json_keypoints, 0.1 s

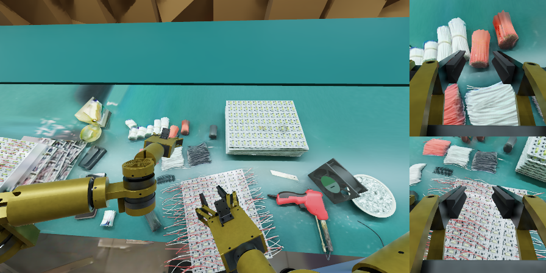R 414 -48 111, 60 30 -74, 44 -90 0, 44. L 665 138 34, 67 10 -74, -8 -98 -21, 47. Camera 296 -59 626, 53 7 -84, 6 -100 -4
{"right": {"points": [342.0, -83.6, 200.1, 399.6, -19.2, 110.7, 428.0, -77.1, 110.6]}, "left": {"points": [585.0, 126.2, 121.9, 662.7, 105.3, 26.7, 668.2, 170.6, 40.5]}}

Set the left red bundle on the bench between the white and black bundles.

{"right": {"points": [341.3, -81.5, 200.7, 398.3, -16.1, 111.4, 427.6, -75.5, 111.1]}, "left": {"points": [584.7, 125.9, 121.8, 662.4, 105.6, 26.7, 667.9, 169.6, 40.2]}}
